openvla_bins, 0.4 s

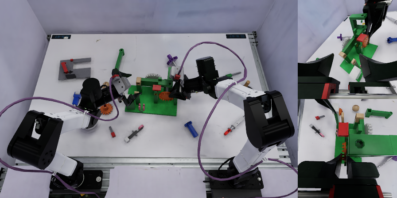R 92 -22 972, -87 12 48, 13 -89 45, 13. L -59 -61 935, 84 -43 33, 49 86 -13, 84. Camera 955, -2 -48 -88

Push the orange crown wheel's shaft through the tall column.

128 125 130 127 126 128 0 128 128 128 128 128 128 255
